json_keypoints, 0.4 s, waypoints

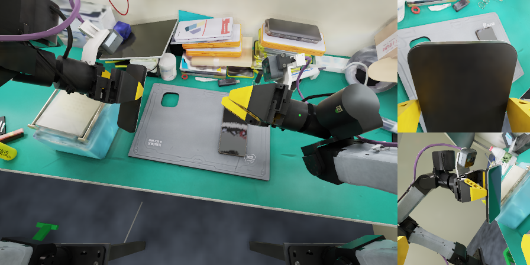R 286 -64 249, 22 97 13, 49 0 -87, 93. L 346 150 204, 30 -66 -69, -53 -72 46, 71. Camera 61 -2 566, 44 0 -90, 0 -100 0
{"right": {"points": [259.4, -180.0, 233.6, 258.5, -64.0, 297.9, 313.9, -64.0, 199.7]}, "left": {"points": [310.2, 228.5, 287.4, 321.6, 116.9, 225.1, 369.6, 182.1, 183.5]}}

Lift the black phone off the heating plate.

{"right": {"points": [259.3, -180.0, 233.6, 258.5, -64.0, 298.0, 313.8, -64.0, 199.6]}, "left": {"points": [313.3, 149.1, 294.3, 302.4, 23.8, 289.2, 351.5, 45.1, 234.6]}}
